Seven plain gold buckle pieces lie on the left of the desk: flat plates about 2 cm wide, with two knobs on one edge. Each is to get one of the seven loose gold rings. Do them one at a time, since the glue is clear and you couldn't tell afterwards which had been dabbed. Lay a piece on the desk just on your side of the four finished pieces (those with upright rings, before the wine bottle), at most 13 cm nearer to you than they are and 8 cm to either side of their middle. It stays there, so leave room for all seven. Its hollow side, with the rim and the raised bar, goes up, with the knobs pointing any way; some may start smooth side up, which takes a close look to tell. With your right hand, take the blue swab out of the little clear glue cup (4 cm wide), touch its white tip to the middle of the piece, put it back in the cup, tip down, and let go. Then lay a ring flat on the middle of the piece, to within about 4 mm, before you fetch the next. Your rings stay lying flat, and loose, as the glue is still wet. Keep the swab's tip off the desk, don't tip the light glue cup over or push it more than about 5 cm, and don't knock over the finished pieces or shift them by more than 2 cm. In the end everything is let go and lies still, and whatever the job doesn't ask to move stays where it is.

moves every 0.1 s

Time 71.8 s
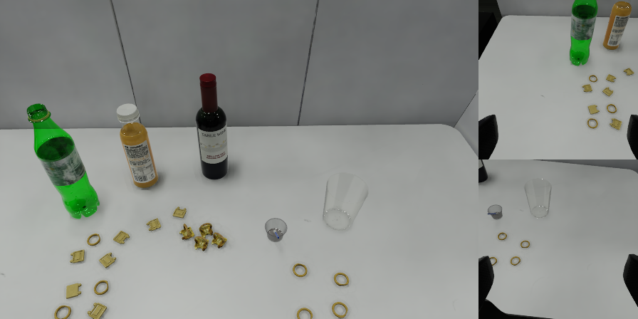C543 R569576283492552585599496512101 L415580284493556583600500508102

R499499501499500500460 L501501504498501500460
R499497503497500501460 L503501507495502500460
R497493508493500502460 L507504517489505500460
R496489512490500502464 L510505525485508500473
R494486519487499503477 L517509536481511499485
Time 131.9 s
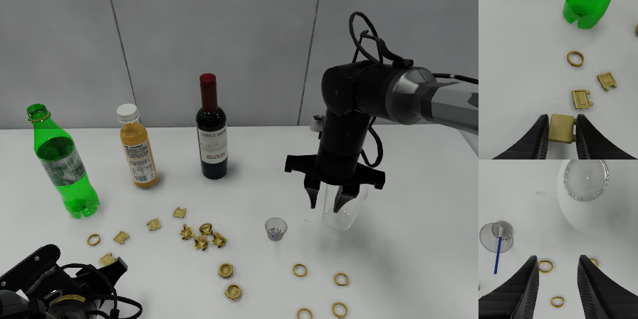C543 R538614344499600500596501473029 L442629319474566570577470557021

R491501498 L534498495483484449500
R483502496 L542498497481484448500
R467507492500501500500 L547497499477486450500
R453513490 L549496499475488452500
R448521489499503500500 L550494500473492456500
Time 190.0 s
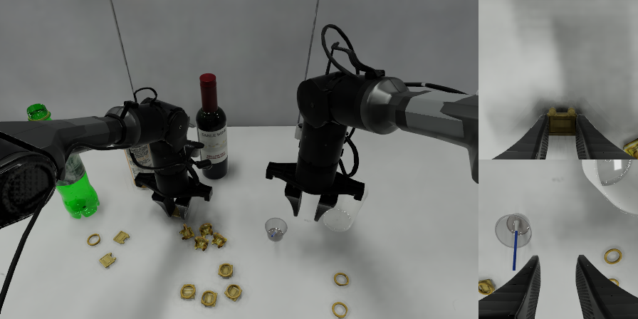C543 R531616342500600500594500467027 L472637358498600498597501475021

R501502501 L506464489501505499500
R500503500 L511465478502510499500
R500503500 L519477460501518499500
R500503499 L526488447499524500500
R500503499 L529494442500527500500
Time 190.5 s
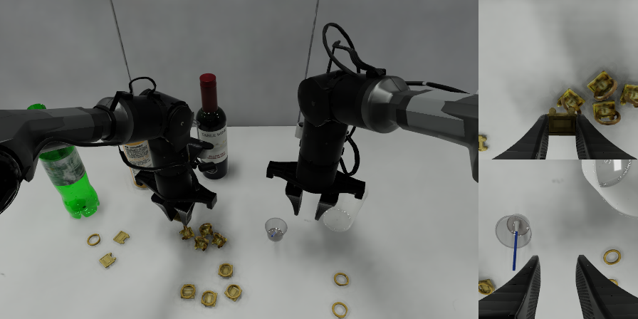C543 R531616342500600500594500467027 L477628345498600497591501458021

R500503499 L530496442501528500500
R500503499 L526500450501526499500
R500503499 L522504459501523499500
L513511476501515499500
L507516488502508500500
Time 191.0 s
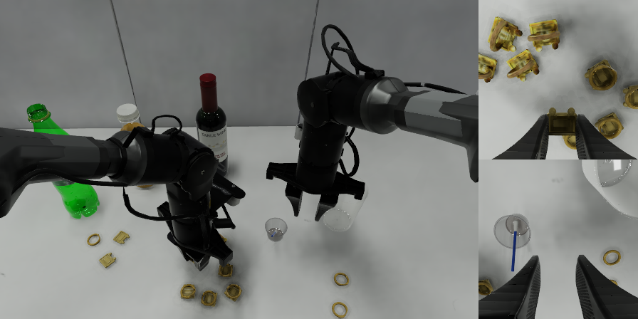C543 R531617342500600499595500468027 L485631327498600497575499434021

L504518496502504500500
L502521499
L501519499
L501515499
L501508499
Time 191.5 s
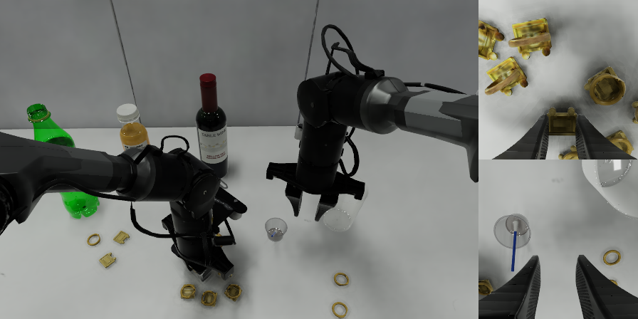C543 R531617342500600499595500468027 L485638327499600498574499433021

L501503499
L500501499
hold
hold
hold
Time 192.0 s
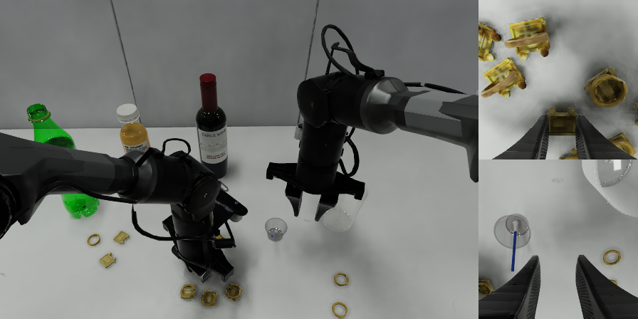C543 R531617342500600499595500468027 L485639326498600498573500432021

hold
hold
L500499500500500500514
L500499500500500500514
L499494500500500500509
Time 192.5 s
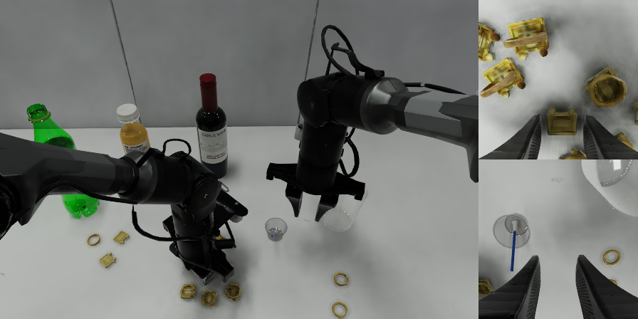C543 R531617342500600499595500468027 L485639326498600498573500432033

L499488500
L485482502
L471476504499501500500
R491502499 L449481506
R483504497 L433489508497502501500
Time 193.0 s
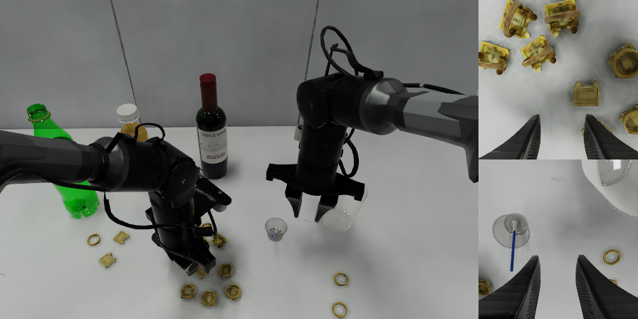C543 R530617341500600498595499468027 L476633328498600499572500431033

R469510494500499500500 L424495508
R458514493 L422497509499500500500
R461518496 L429498510
R468520499 L435500510502498497500
R481520502502501502500 L454501508502498497500
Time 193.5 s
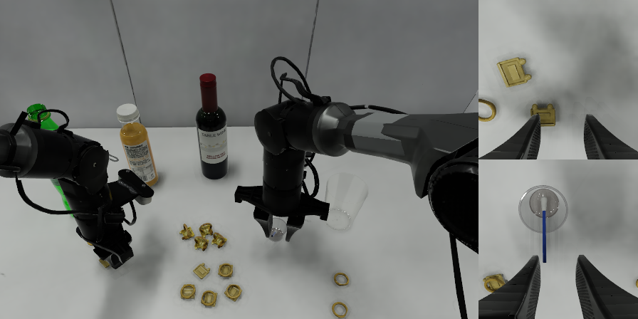C543 R519625337502600496595497470027 L448633331497600496573500431033

R489519504502501502500 L469502506502498498500
R494514504 L486501504
R496512502 L495499503
R497507501 L499498502
R498503501 L499498501
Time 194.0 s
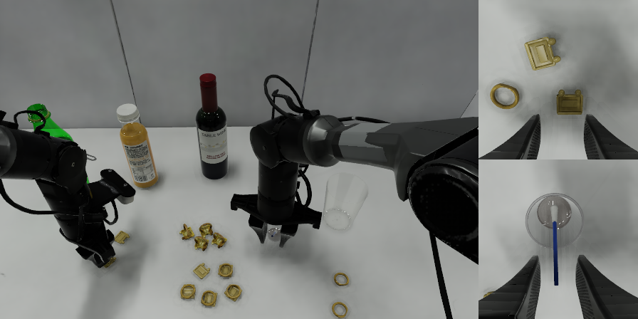C543 R517631338501600497595498470027 L441634332498600498573500432033

R498500501 L499498501
R498499501 L499498501
R498499501 L500498501
R498499501
hold
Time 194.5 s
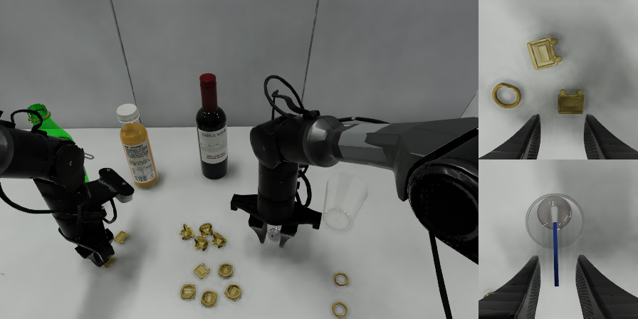C543 R517631338501600497595498470027 L440633332499600498574499432033

hold
hold
R499499500501500500473
R499499500501500500473
R499499500500500500488
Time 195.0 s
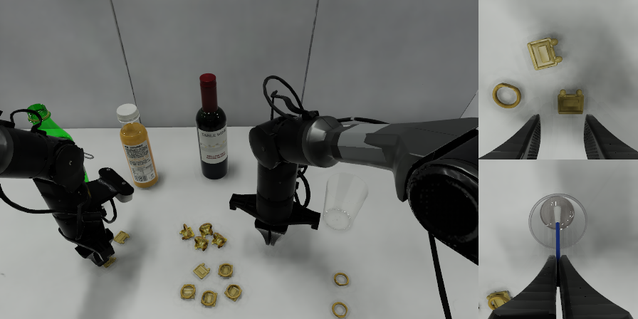C543 R516631339501600498595499469001 L440633332499600498574499433033

hold
R501493500
R501488500
R500478501
R500468501
R490468497
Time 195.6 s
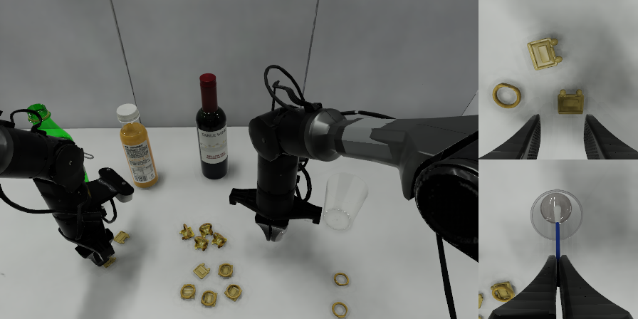C543 R516626338501600498595498469001 L440633332499600498574499433033

R482473492501498501499
R464483482501496501499
R452489474501494501499
R441492469502494502499
R437496466502494502499
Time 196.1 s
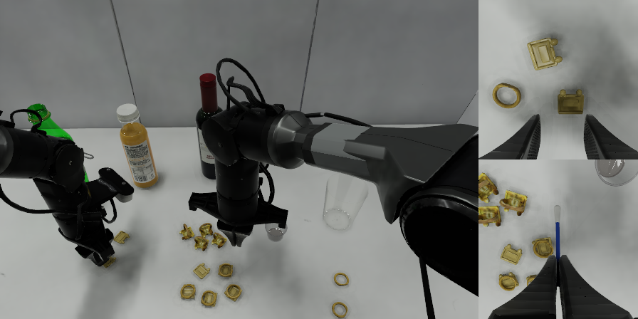C543 R499621330499600501597501476001 L440633332499600498574499433033

R442499468501495502499
R448500471501496502499
R466504480500498500499
R481508487499500498499
R495514492498500497499
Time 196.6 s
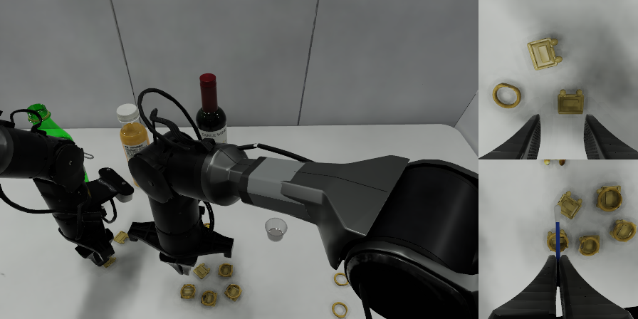C543 R482623320497600501598503481001 L440633332499600498574499433033

R503518496497501496499
R505517498498500497499
R506515498498500497499
R505510499
R503506500
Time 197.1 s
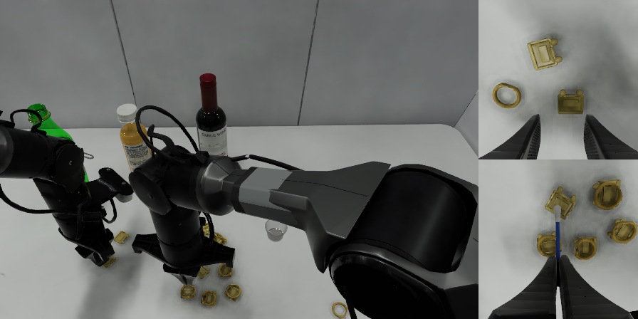C543 R483628319501600498598499481001 L440633332499600498574499433033

R502503501
R502503501
R502503501
R502503501
R501502500
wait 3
R501504501
R501508501
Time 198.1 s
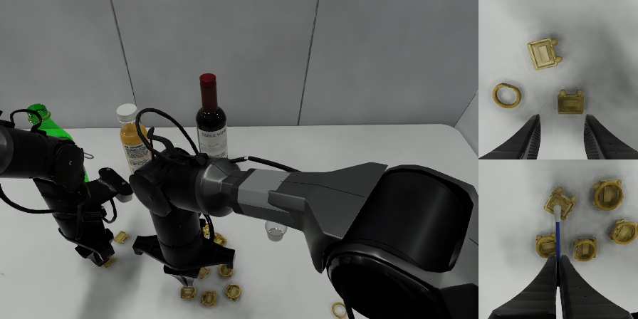C543 R483629318502600498598498481001 L440633332499600498574499433033

R501510501
R501509501
R501505501
R501503501
R500503502
R501503501
R501503501
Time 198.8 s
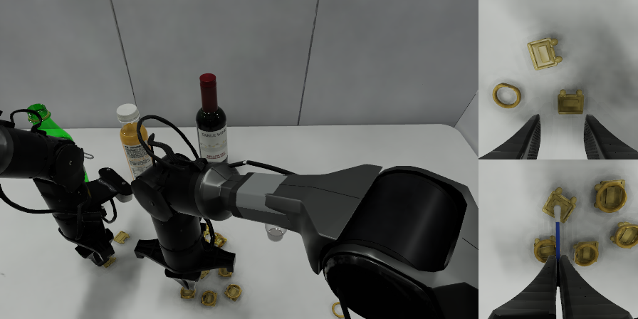C543 R483631318502600498598498481001 L440633332499600498574499433033

R500503501
R500502501
R500502501
R500502501
R501502501
R500497501
R500491501
R508481506501501501499
R515471510
R530467520501502502499
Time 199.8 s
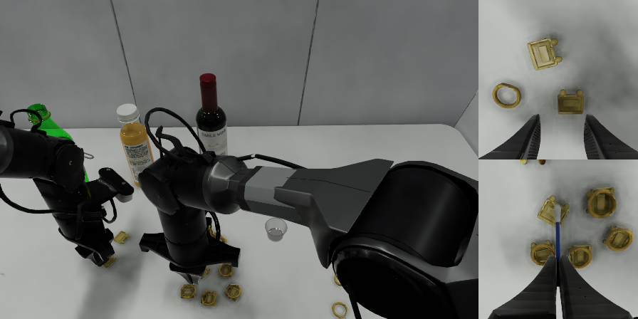C543 R486628321500600499598499479001 L440633332499600498574499433033

R541466526
R552476530499502500499
R557484532498503499499
R556489531498503499499
R553490528498503500499
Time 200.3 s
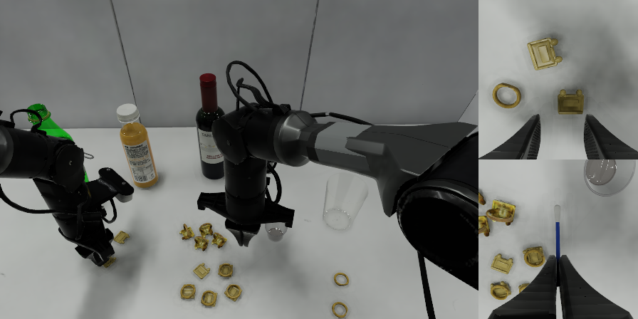C543 R507623334500600498596499474001 L440633332499600498574499433033

R539491521
R528493514498500500499
R514500506
R505506500
R500513498
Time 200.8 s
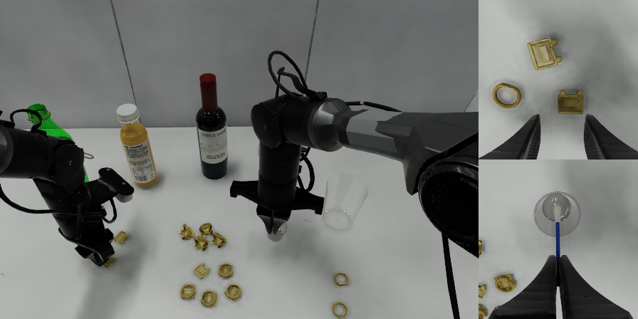C543 R517625339501600496596498472001 L440633332499600498574499433033

R499517498
R497514499
R497510499
R497503499
R498499499
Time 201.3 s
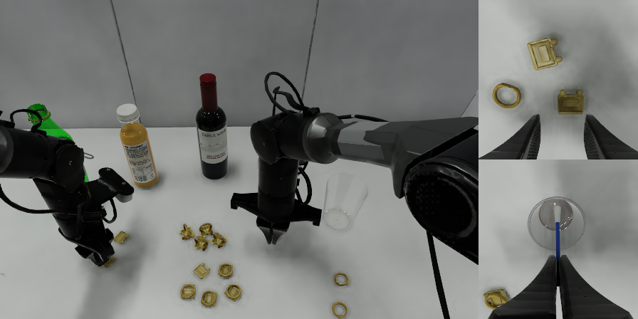C543 R517631339501600495596498472001 L440633332499600498574499433033

R498497499
R498496499
R498496499
R498496499
R498496499
R498496500
R498497501
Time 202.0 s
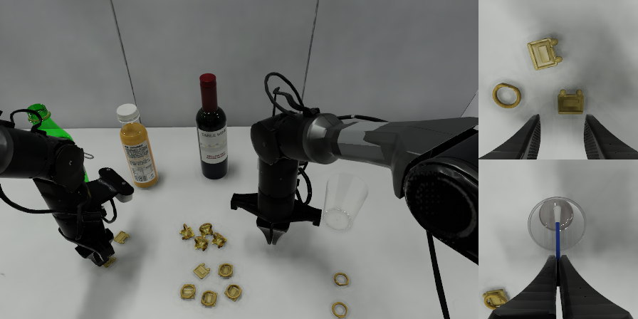C543 R517631339501600495596498473001 L440633332499600498574499433033

R498497501
R498497501
R499497501
R499497501
R500498501
hold
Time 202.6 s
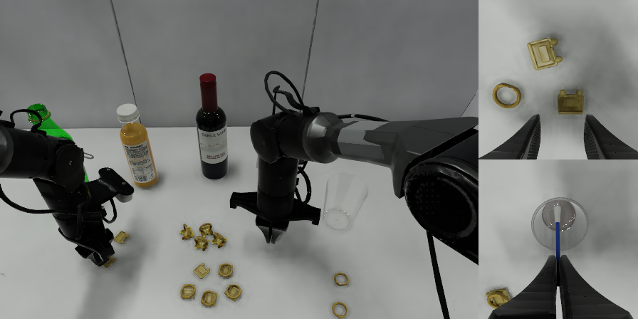C543 R517631339500600496596499473001 L440633332499600498574499433033

hold
hold
R500499500500501500535
R500499500500501500535
R500494500500500500524
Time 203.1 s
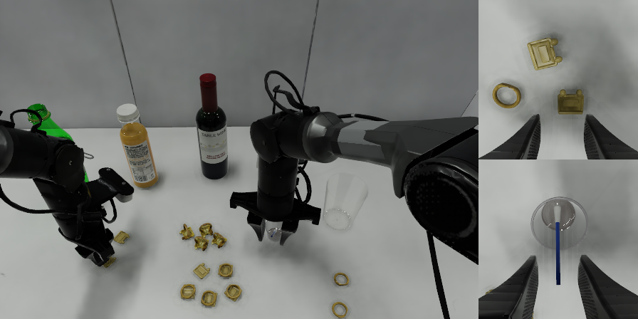C543 R517630339500600495596499473032 L440633332499600498574499433033

R500489500500500500505
R508481491501499500500
R515476483501498500500
R528482469501496500500
R538491458501494500500
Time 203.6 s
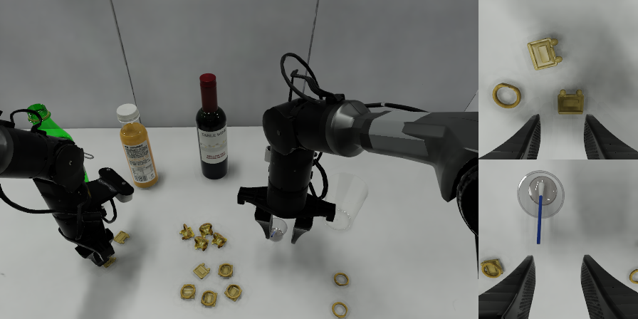C543 R521622332499600496597500476035 L440633332499600498574499433033

R545504452502493500500
R547513453504493501500
R543522457503494500500
R540527462501494498500
R528531475500496498500
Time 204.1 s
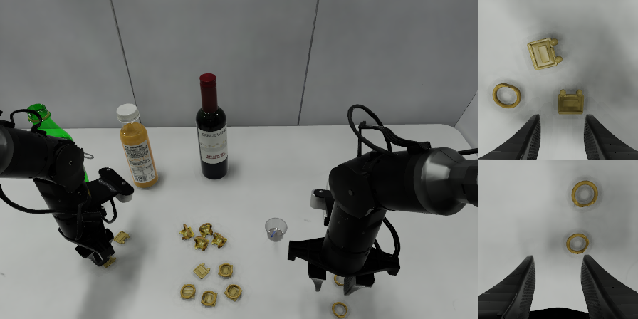C543 R537625314499600497598500482035 L440633332499600498574499433033

R518532485501497499500
R508531495
R505531498
R504527498
R504522498
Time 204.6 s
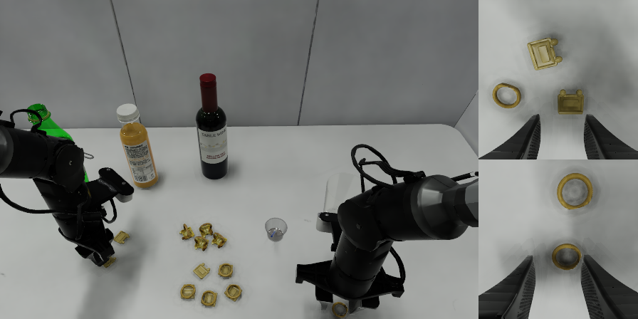C543 R540636311499600499599501484035 L440633332499600498574499433033

R505515497
R505511497
R505508496
R505508496
R505508495
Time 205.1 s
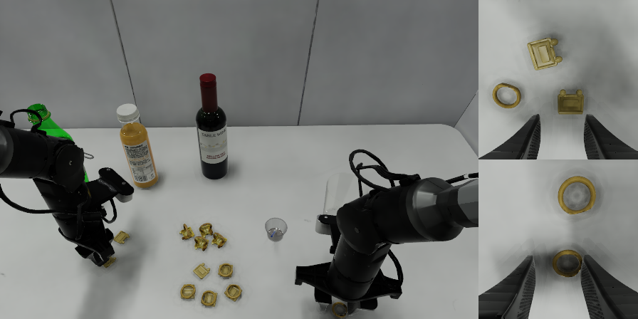C543 R540637311499600500599501484035 L440633332499600498574499433033

R505508495
R504506496
R502503498
hold
hold
hold
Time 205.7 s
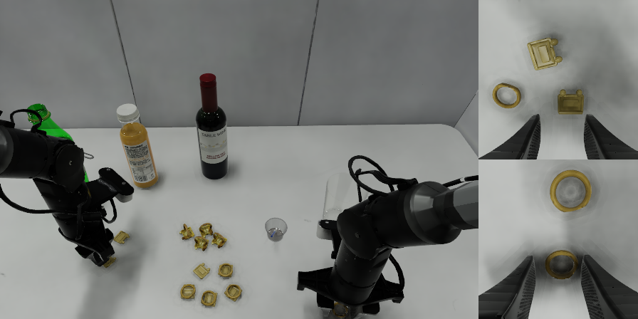C543 R541639310500600499599500485035 L440633332499600498574499433033

R500501500500500500483
R500501500500500500483
R500501500500500500491
R500501500500500500495
R500494500500500500495
R500488500500500500495
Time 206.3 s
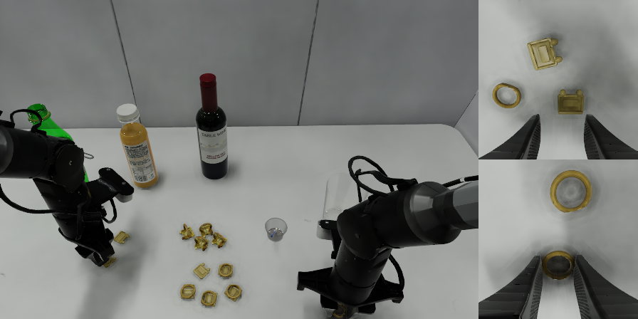C543 R541639310500600499599500485024 L440633332499600498574499433033

R491479503499498499505
R481470507499497499500
R463471513499495499500
R449476517499493499500
R436485520499494499500
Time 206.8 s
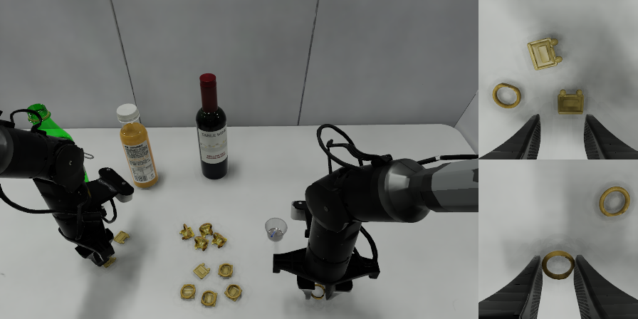C543 R530631315502600498600498492024 L440633332499600498574499433033

R429493520498494499500
R424496520499496500500
R421496520
R424495519501500502500
R427495518501501503500
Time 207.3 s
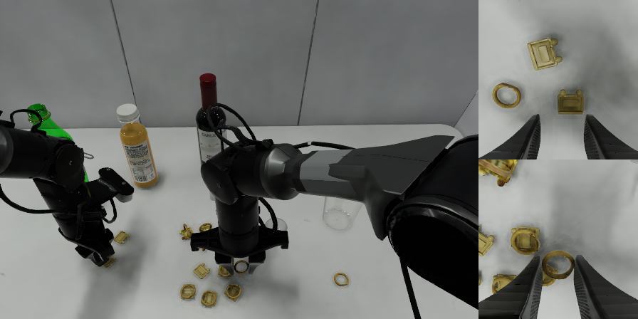C543 R500632326502600499600498500024 L440633332499600498574499433033

R439495513501502503500
R449496510501502503500
R469500502
R484503497499502500500
R494504494
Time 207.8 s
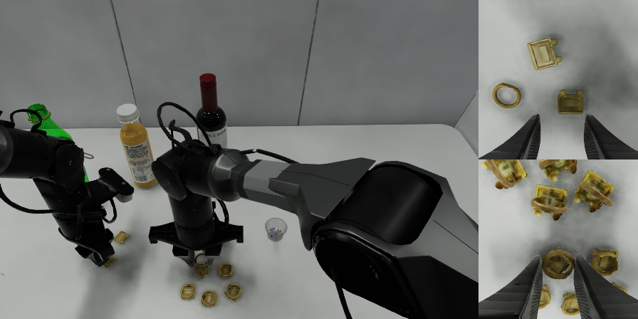C543 R486634330501600500600499499024 L440633332499600498574499433033

R497503494
R497499495
R497497496
R496496496
R496496497
R496495497
R496495497
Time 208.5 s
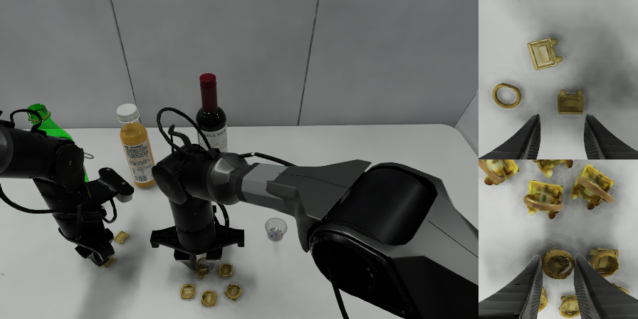C543 R486636329502600498600498498024 L440633332499600498574499433033

R496496497
R497496498
R497496499
R498496500
R499497501
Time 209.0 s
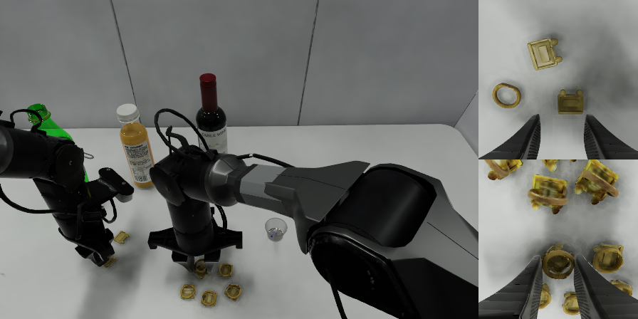C543 R486636328502600498600498497024 L440633332499600498574499433033

R499497501
R499498501
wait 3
R500502498
R500503496
R500506496
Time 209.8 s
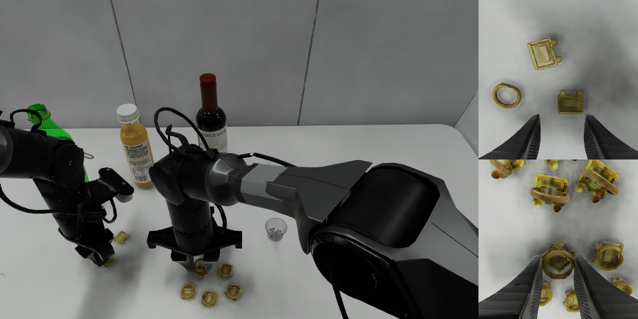C543 R485635328501600499600499497024 L440633332499600498574499433033

R501510496
R501511498
R502511498
R502510498
R502509498
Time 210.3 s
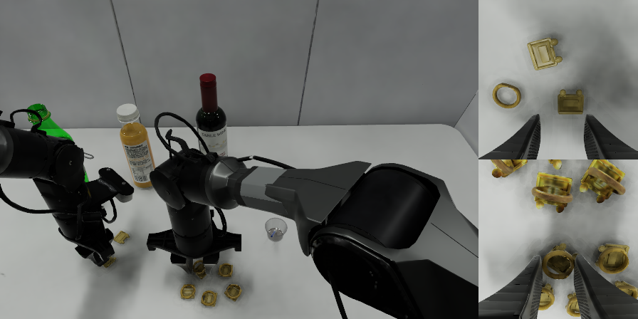C543 R485636328500600500600500497024 L440633332499600498574499433033

R502508498
R503508497
R503508497
R503508497
R502507498
R502505498
R501503499
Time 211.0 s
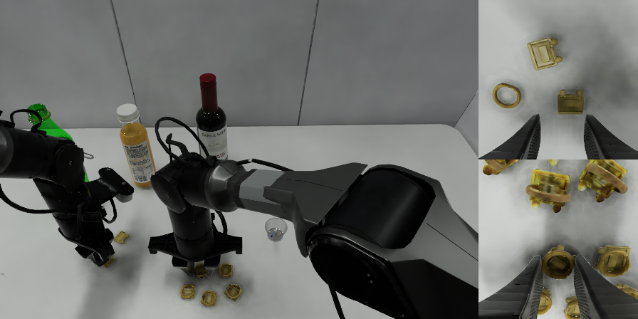C543 R486638327501600499600499497024 L440633332499600498574499433033

hold
hold
R500501500499500500514 L500500500500500500508
R500500500499500500507 L500500500500500500508
R501494500
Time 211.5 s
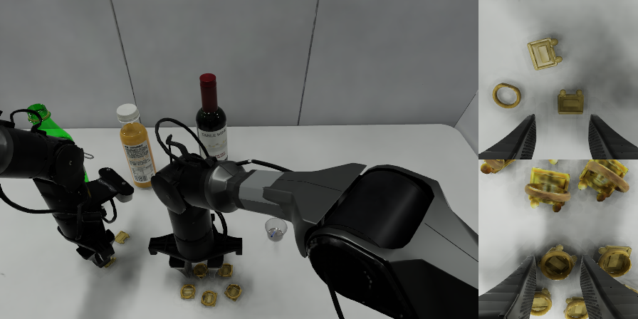C543 R486638327501600498600499497032 L440633332499600498574499433040

R500488501
R507476503500501500500 L504503501
R513464506 L508506501
R530458512502505501500 L508511501
R546459516502507502500 L508515501
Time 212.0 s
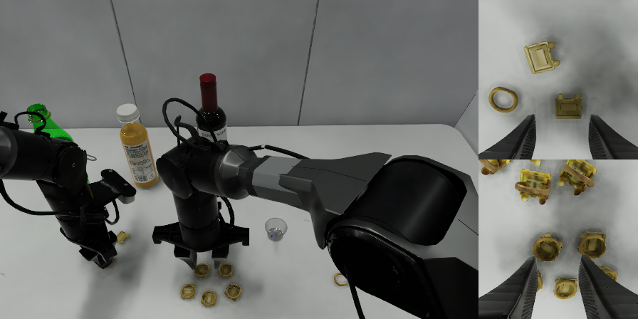C543 R490630328501600498600499494031 L441635332499600498574499433041

R561472519501510501500 L506515501
R567482522500511500500 L504514500
R566490522501512500500 L503510499
R562493521501511500500 L502507498
R548493518502509501500 L502505498
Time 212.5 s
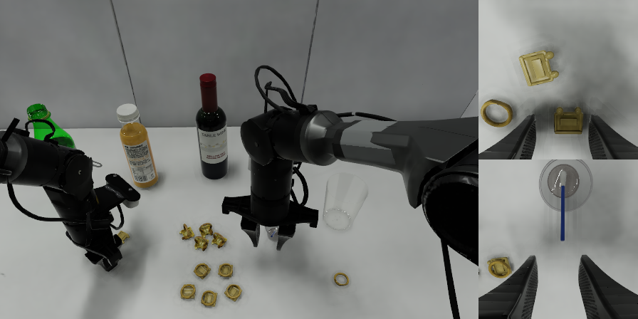C543 R516626334501600495597497476031 L442638333499600499574500433041

R536493514502506501500 L502504498
R520493510503503501500 L502504498
R509493506 L502504498
R503493505 L501503498
R502493504 L501502499
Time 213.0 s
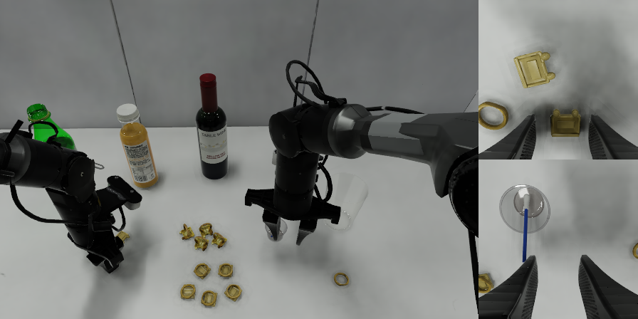C543 R523625336501600496596498471031 L443639332499600498574499433041

R502494504
R502495503
R502497503
R502499502
hold
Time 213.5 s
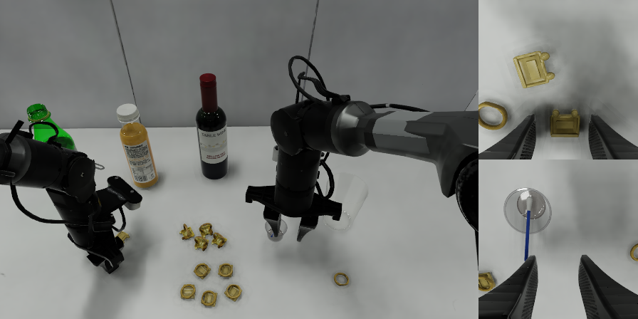C543 R523624337500600498596499473031 L443639332499600498574499433041

hold
hold
hold
L500500500500501500476
L500501500500501500476
L500501500500500500486
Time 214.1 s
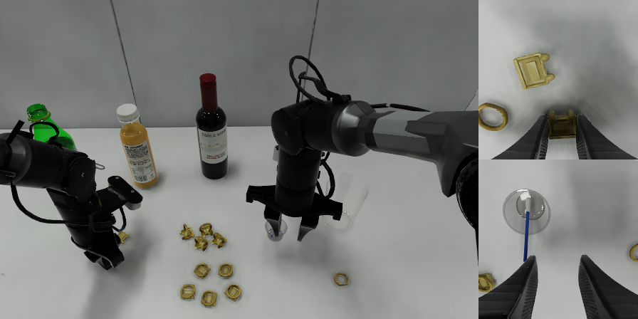C543 R523624337500600498596499472031 L443639333499600498574500433021

hold
L500495499
L500489499
L512482497499504500506
L525475496499507500500
L543477494500511500500
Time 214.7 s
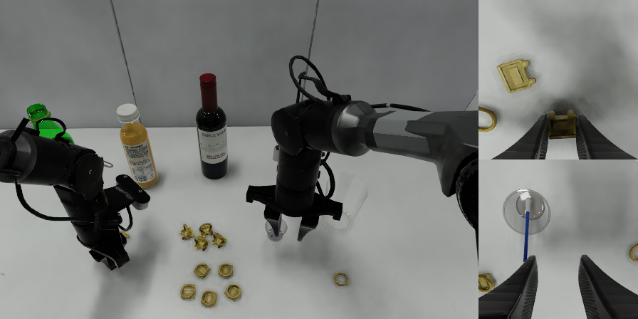C543 R523624337500600498596499472031 L446637331499600497571499430021

L555481493500513499500
L560487492501514499500
L560492491501513500500
L549499492501510500500
L537503494500507500500
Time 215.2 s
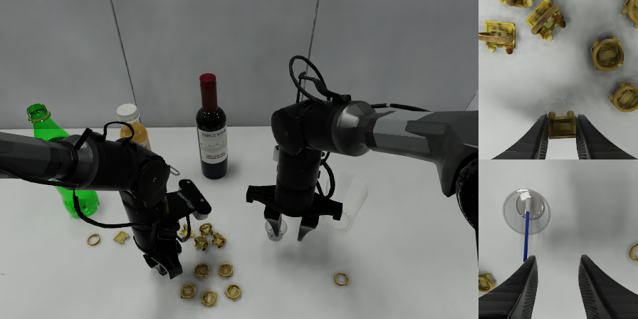C543 R523624337500600498596499472031 L472634327500600498554499416021

L519508498
L507511501
L502510503
L501508505
L501504505
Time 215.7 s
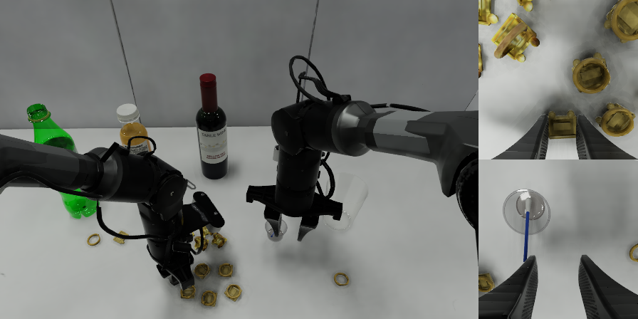C543 R523624337500600498596499472031 L474639325498600496552498415021

L500500504
L500500504
L500500504
L500500504
L500500504
L500500504
L500499504
R500500500500500500495 L500498502502499500514
R500500500500500500495 L500498500502499500514
L499492500502499499509
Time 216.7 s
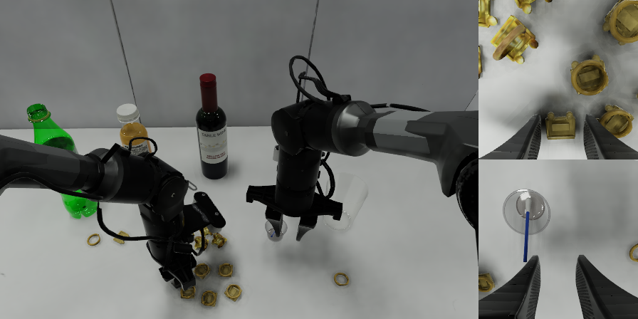C543 R523624337500600498596499472027 L475639325499600497553498415033

L498487501
R498497500 L487480503500506500500
R496494501 L478473505500513500500
R486494504 L461477507499524500500
R476495507500501500500 L448485509498531501500
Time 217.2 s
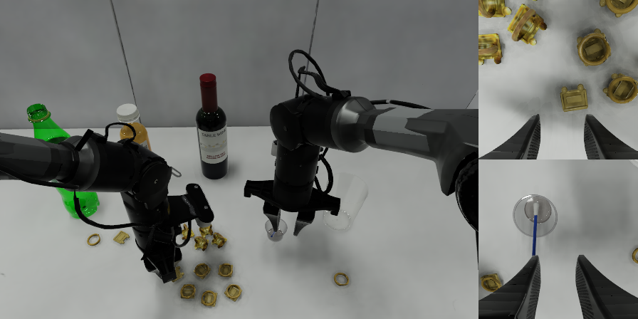C543 R521622339499600500596501473027 L468633327499600498537499407034

R478506504 L437492510498537500500
R484517499498502498500 L432494510498541500500
R492524497497501498500 L431494510500542499500
R495526498 L432494511501542498500
R497522499 L439494512502538497500
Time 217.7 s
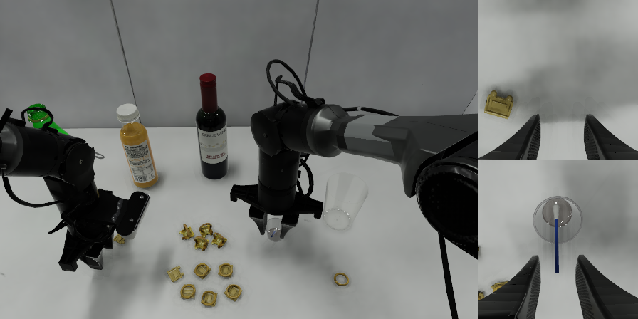C543 R517627340500600498596499472027 L441632331497600495481495402034

R497519498 L444494512502534497500
R499514496 L458494509503525498500
R500511496 L470495506503518499500
R500508495 L483495504502510499500
R500507495 L492495502501504499500
